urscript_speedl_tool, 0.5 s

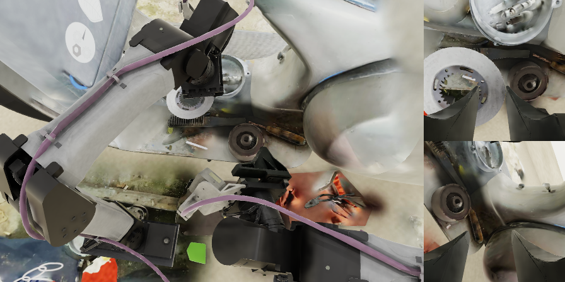R 51 522 165, -25 33 91, 45 -79 41, 49. L -44 552 337, 5 88 48, 100 -6 1, 31. Camera 736, -5 93 37, 100 6 0

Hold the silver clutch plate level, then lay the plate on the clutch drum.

speedl(in_tool([0.029, -0.059, -0.011, -0.08, 0.22, -0.36]), a=5) # right
rq_move(113) # right
speedl(in_tool([-0.085, 0.053, -0.054, -0.04, -0.06, -0.24]), a=5) # left
rq_move(255) # left
